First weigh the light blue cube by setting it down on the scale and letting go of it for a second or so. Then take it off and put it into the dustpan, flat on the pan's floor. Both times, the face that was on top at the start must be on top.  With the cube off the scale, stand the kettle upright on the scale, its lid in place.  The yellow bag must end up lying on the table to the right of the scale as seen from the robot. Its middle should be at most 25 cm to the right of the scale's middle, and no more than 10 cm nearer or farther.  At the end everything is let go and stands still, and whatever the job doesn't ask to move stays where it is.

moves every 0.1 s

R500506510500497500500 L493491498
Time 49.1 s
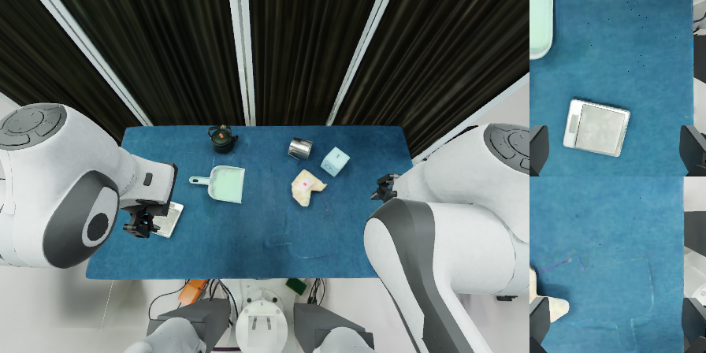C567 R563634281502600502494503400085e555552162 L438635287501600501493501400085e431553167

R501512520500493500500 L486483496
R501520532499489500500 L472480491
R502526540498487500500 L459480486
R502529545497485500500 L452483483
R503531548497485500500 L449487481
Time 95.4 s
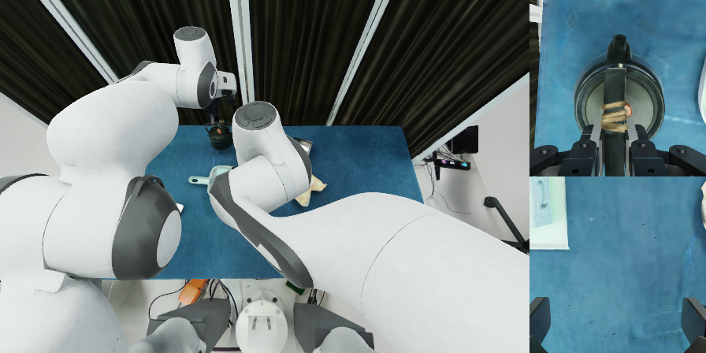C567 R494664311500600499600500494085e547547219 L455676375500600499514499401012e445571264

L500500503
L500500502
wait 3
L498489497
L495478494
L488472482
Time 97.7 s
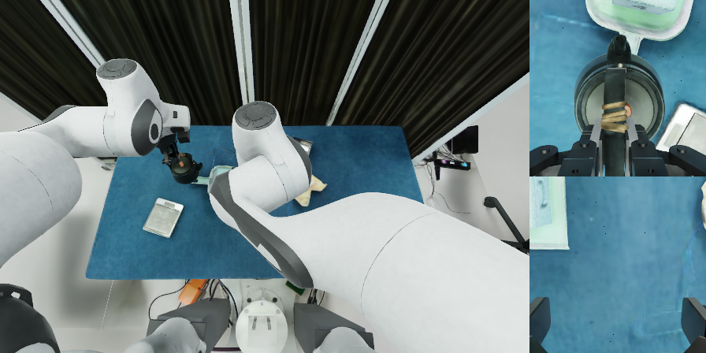C567 R494664311500600499600500494085e547547219 L429665334499600498516499401012e433548229

L473498452
L474499453
L474500453
L474501452
L475502454
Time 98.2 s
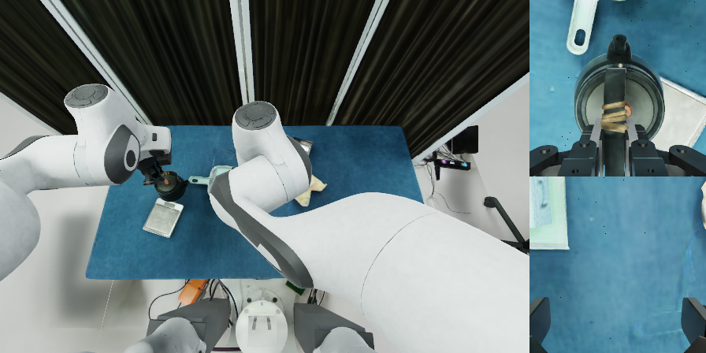C567 R494664311500600499600500494085e547547219 L420665320499600498516498401012e430545218

L475505454
L475508455
L476510456
L480516463
L485519470
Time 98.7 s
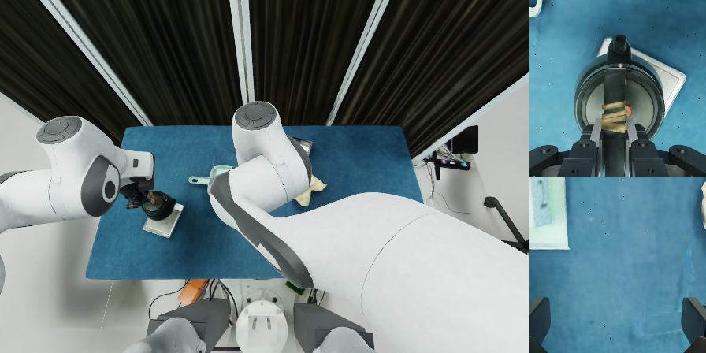C567 R494664311500600499600500494085e547547219 L410669304499600498516499401012e428544206

L489520477
L492518483
L495516490
L496514495
L496513498
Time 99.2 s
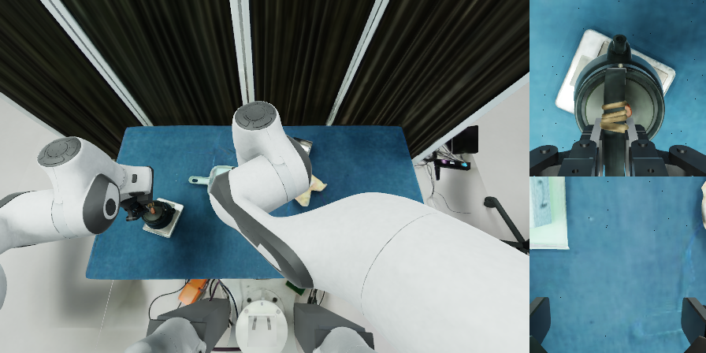C567 R494664311500600499600500494085e547547219 L409675299500600500515500401012e427544205

L496513499
L495513500
L495512500
L495511500
L496509500
